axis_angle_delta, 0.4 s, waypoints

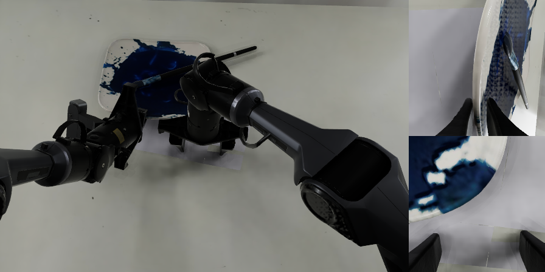R 362 21 14, 2 3 -100, -8 -100 -3, 70. L 408 145 53, 74 -23 -63, 60 -18 78, 11. Camera 1 13 723, 48 1 -88, 1 -100 0

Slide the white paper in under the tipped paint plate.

right position: -0.5 0.3 0.1; rotation: 0.00 0.01 1.00 1.5; gripper: 7.0
left position: 0.0 0.1 -0.3; rotation: 0.97 -0.20 0.12 0.2; gripper: 2.5
